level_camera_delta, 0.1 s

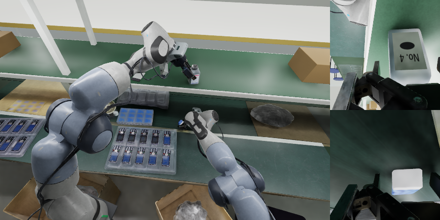R 147 981 732, -51 77 38, -60 0 -80, 78. L 162 491 706, 68 73 9, -14 0 99, 88. Camera 987, 1 75 67, 100 -2 0

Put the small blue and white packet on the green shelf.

R499495500500499500500 L500500500500500500499
